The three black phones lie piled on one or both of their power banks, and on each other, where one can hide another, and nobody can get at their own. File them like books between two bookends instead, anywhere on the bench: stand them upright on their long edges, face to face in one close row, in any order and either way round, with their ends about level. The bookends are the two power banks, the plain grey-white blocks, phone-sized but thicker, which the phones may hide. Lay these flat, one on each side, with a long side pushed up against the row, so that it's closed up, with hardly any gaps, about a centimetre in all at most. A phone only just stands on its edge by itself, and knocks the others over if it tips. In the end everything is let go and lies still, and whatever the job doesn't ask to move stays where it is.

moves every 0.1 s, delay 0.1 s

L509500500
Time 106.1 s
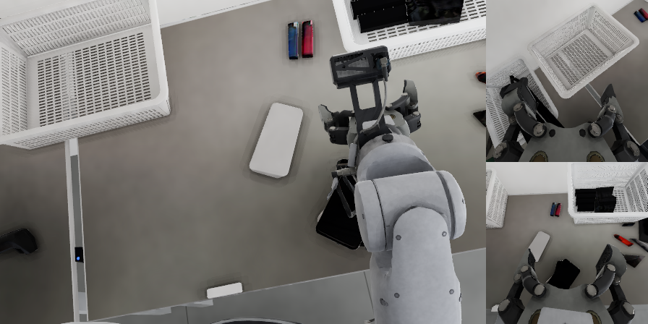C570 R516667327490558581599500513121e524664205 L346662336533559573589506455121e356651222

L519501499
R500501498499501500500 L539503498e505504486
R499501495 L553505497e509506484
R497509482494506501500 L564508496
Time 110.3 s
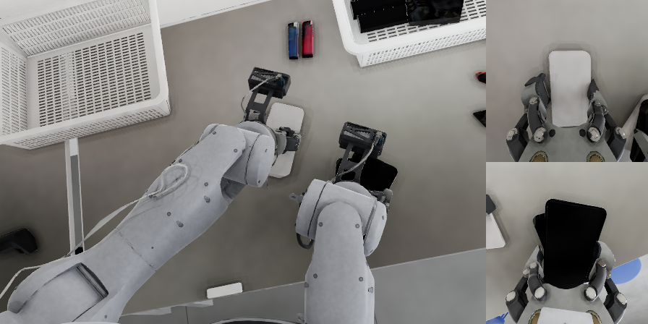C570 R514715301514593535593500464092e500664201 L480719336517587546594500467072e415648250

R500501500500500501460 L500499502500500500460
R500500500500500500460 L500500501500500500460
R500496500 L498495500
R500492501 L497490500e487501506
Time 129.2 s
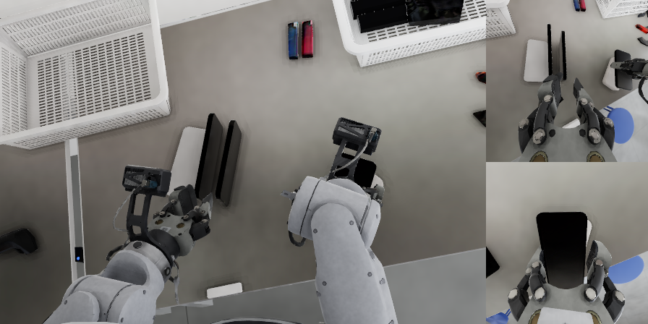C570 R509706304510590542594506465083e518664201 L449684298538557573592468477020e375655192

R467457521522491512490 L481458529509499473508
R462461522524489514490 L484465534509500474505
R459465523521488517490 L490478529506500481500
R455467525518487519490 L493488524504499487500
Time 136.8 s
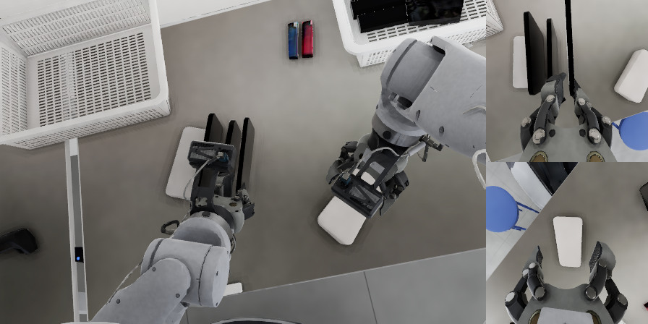C570 R512704296463581454422500563095e555602267 L462700304511576564598500482008e396660210

L500515499
L500520499
L499519499
L499515499
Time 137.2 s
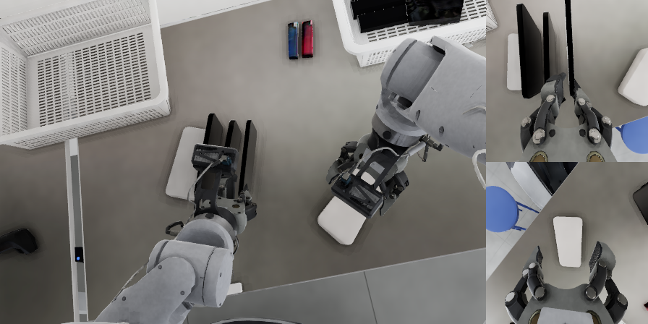C570 R512704296463581454422500563095e555602267 L462707304512576564598500482008e396660210

L499510499
L500506499
L499506498499500500514
L499506497499500500509
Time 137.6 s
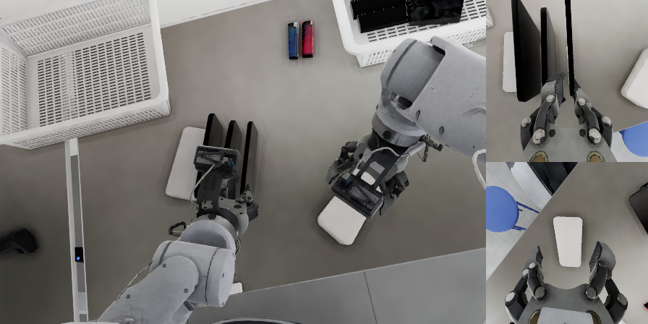C570 R512704296463581454422500563095e555602267 L463708305512575565598500482010e396660210

L498505496499500501506
Re501500500 L498504497e496500502
L498502496
Re500500500 Le494501505
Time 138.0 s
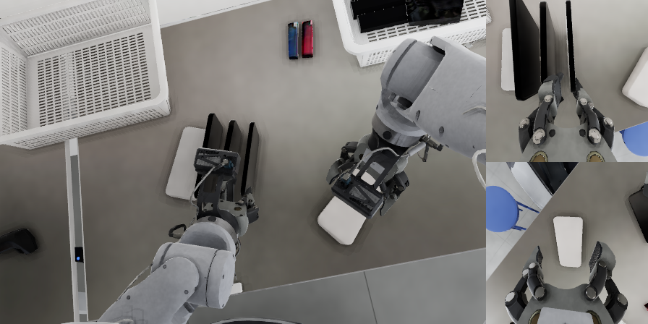C570 R512704296464581454422501563095e555602267 L462709304512576564598500482017e396660210

L499493495
Re501500500 L499494496e493500502
L500491493
Re500500500 L499494494e493500501
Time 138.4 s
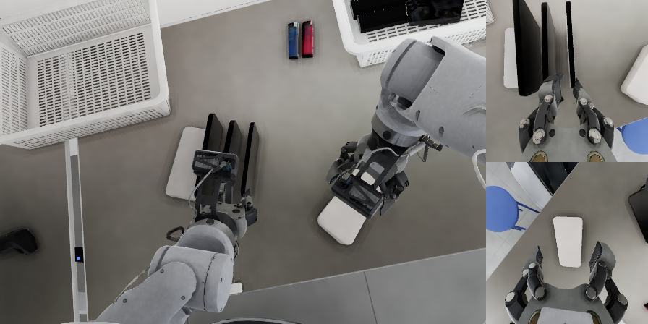C570 R512704296463581454422500563095e555602267 L462707302511576564598501482017e393660211

L497484488
Re500500500 L496488490e487500501
Re500500500 L500494495e488500507
L496488490501502500500
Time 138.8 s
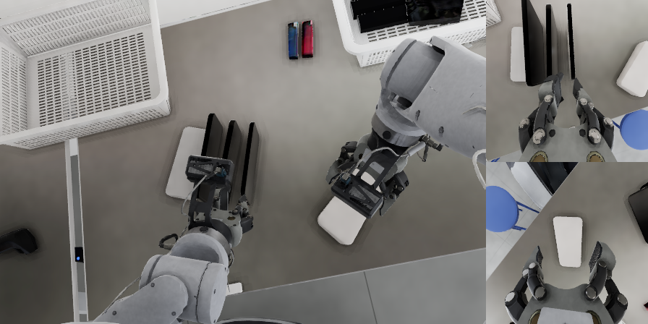C570 R512704296463581454422500563095e555602267 L461703299511576564598500482017e388660210

L484471488502505499500
L474462487503506498500
L459463499504507498500e455491489
L452466508504509498500
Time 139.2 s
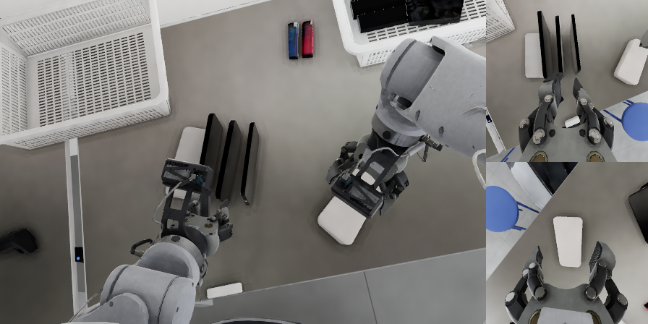C570 R512704296463581454422500563095e555602267 L452690295520573565596499472017e375658209

L444469519505508498500
L443472524505508499500
L441475527505508499500
L442476528505508499500
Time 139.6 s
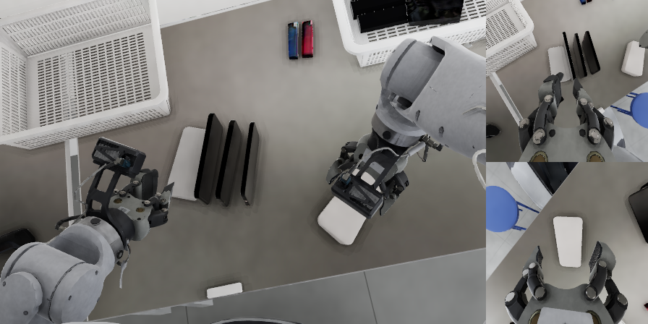C570 R512704296463581454422500563095e555602267 L431678303532568566591497459017e355650208

L441477529505507500500
L441478530505507500500
L439479530505507500500
L439480530505506500500
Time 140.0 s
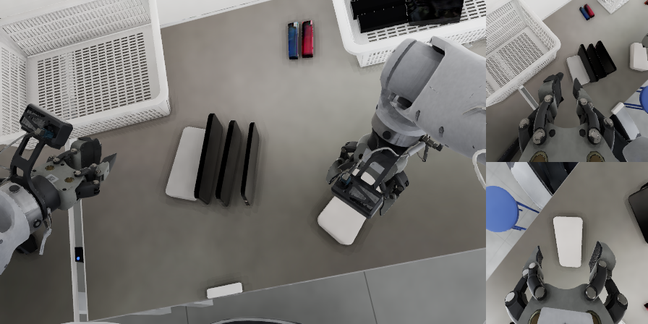C570 R512704296463581454422500563095e555602267 L409668315543563565584498446017e340638208

L442480528504506500500
L446480525503506499500
L459485519503503499500
L471490513502502500500
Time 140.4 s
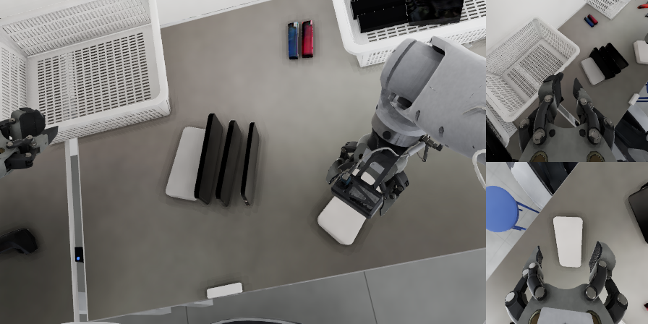C570 R512704296463581454422500563095e555602267 L389660324550558564579500439017e333630208

L487497505
L494499503
hold
hold
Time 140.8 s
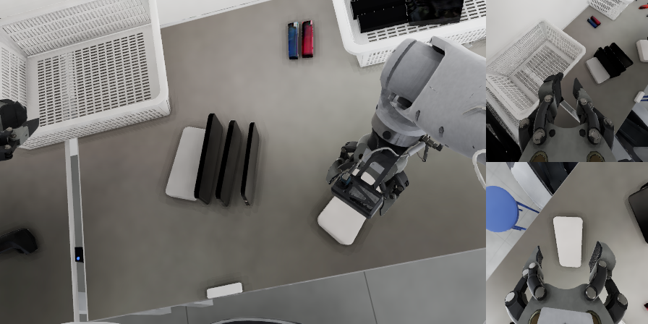C570 R512704296463581454422500563094e555603266 L386659325551558564578500437017e332629209

R499505498501500499500
R497511495503500498500
R493521490504500497500
R492529488505500496500
R493528489503500497500
